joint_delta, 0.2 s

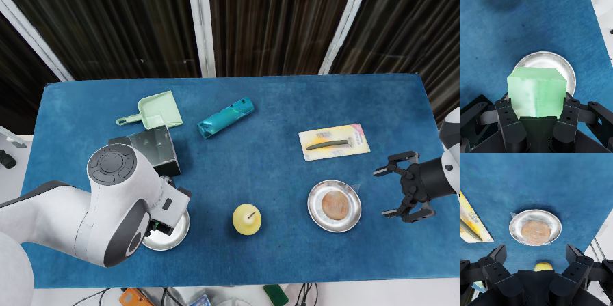R joints -35 1 6 -145 34 123 -10, 372 -347 124, -2 55 -84, -100 -3 0, 85. L joints -26 -10 13 -165 5 155 52, 337 162 89, 0 0 -100, -90 43 0, 58. Camera 175 -14 851, 38 2 -92, 0 -100 -2

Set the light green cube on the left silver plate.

L502521507485499536509460
